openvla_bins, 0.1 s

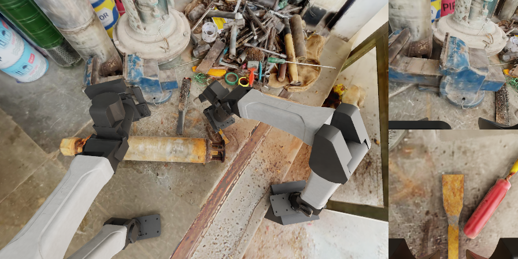R 111 -1 682, -11 18 98, 87 -46 18, 38. L -211 -85 562, -13 -68 72, 98 -21 -3, 74. Camera 663, 0 -35 -94

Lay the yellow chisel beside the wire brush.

128 129 130 127 129 128 131 128 128 128 128 128 128 254
